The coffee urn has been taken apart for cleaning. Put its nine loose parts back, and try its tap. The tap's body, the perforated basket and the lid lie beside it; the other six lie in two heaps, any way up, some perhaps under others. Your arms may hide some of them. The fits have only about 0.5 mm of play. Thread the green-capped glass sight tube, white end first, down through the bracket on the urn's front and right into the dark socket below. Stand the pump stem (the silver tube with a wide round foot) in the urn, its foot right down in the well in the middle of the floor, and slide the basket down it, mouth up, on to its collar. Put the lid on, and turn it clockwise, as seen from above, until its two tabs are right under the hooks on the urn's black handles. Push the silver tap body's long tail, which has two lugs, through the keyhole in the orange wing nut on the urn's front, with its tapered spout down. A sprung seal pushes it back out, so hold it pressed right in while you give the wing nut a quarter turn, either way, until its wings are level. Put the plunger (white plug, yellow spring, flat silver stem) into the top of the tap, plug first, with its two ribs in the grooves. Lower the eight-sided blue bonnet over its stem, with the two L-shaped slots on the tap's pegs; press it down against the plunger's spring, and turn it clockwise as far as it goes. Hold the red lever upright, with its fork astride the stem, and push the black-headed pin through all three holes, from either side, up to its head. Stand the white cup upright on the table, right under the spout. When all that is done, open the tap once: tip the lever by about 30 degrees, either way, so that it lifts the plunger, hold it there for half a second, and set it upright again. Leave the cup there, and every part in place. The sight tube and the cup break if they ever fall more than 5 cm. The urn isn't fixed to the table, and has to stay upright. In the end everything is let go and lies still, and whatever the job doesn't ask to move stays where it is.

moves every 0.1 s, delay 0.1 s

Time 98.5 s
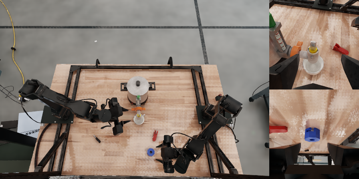C563 R529741269424565508489500401061 L491704313582554518521500402055

hold
hold
hold
hold
R486510503
R472520504501500500500
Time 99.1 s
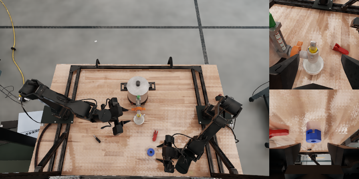C563 R528742270424564509488499401061 L491704313582554518521500402055

R474518503
R484512501
R492506500
R494504500
R497502500500500500460
